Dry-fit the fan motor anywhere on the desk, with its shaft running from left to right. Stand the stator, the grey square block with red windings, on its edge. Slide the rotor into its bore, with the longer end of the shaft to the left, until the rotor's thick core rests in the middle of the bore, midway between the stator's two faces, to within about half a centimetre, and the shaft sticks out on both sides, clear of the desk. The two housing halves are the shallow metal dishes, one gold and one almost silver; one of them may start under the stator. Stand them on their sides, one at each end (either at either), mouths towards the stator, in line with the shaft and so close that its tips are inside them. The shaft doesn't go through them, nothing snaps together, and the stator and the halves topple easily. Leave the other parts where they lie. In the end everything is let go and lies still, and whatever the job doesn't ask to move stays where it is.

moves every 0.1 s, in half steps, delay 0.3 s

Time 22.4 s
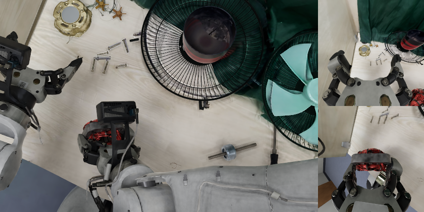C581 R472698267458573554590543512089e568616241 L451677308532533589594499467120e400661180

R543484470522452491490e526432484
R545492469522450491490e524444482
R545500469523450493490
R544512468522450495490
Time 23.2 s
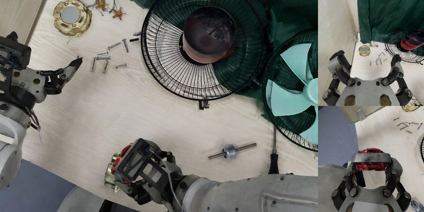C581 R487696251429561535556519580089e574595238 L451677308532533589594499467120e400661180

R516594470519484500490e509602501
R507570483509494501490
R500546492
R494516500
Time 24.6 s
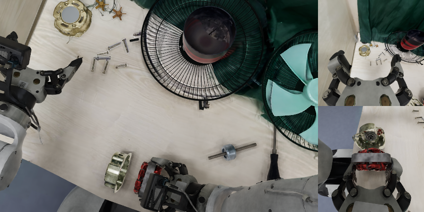C581 R494719242422556529535500594089e572614240 L451677308532533589594499467120e400661180

R499502498
R499504496
R499506496501500502490
R499510498
R501512498
R502512499
R502510499
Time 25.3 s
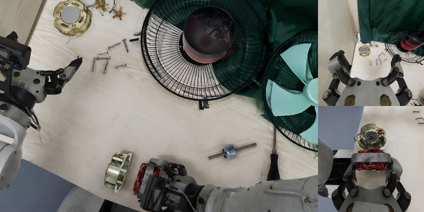C581 R494719242421555529534500594089e572615239 L451677308532533589594499467120e400661180

R502510499
R501510498
R502510499
R500500500
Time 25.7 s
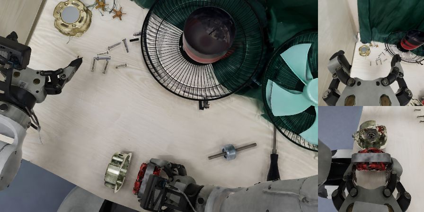C581 R494721242421555529535500594089e572617239 L451677308532533589594499467120e400661180

R500500500500500500490
hold
hold
hold
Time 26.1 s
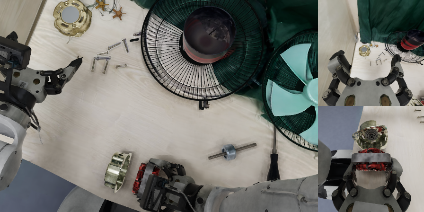C581 R493721242421554529534500594089e572617239 L451677308532533589594499467120e400661180

hold
R502502499500500500528
R502502499500500500528
R502502499499500498524
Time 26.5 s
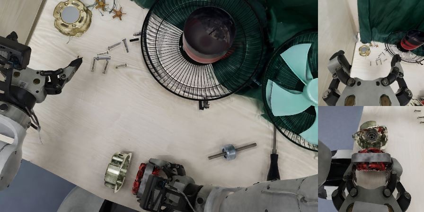C581 R493721242421554529534500594089e572617239 L451677308532533589594499467120e400661180

R504504499499500498507
hold
hold
hold
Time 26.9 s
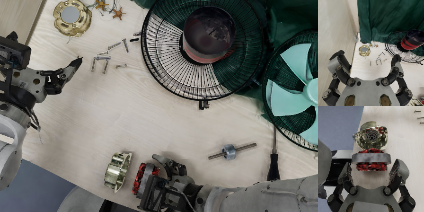C581 R493721242420553529534500594115e572617239 L451677308532533589594499467120e400661180

R510494497
R515486495
R534470494498502499500
R546460492495502497500
R555466502482508489460
R556476512471514482460
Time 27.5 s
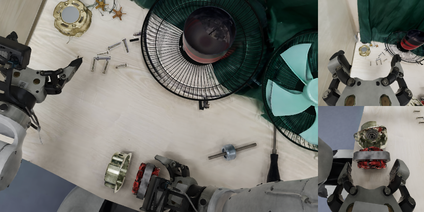C581 R495719241421554529534501594115e573615239 L451677308532533589594499467120e400661180

R556486525466518479460e520428483
R554492527464522478460e518436482
R545490530466530479460
R535490527469534482465
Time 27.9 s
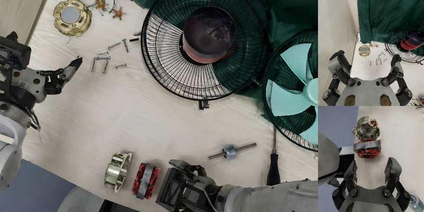C581 R506714241428565524542513590079e577602237 L451677308532533589594499467120e400661180

R527492521475538487480
R524494518478542488492
R517496509480546489500e531498478
R511494509483550491500e535506477
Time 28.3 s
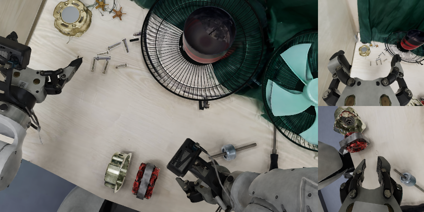C581 R515714247444580520564526573029e580593234 L451677308532533589594499467120e400661180

R506494505481552493500
R502496501479548492500
R501498502477548492500
R499498502479548492500
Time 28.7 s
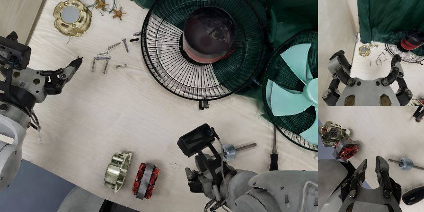C581 R520714250460588525587528541024e584592231 L451677308532533589594499467120e400661180

R501498502480548489500e520534492
R499496502482548489500e520540492
R497496505486550490500
R502498506488550489500
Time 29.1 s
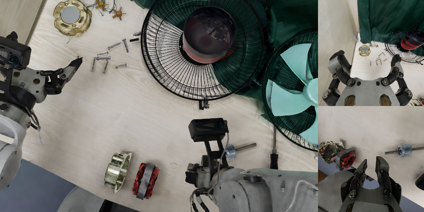C581 R522714251477595522597523503024e587595229 L451677308532533589594499467120e400661180

R504500505491550486500
R507500508493552483500
R502498508495550485500
R505498509500550485500e461510529
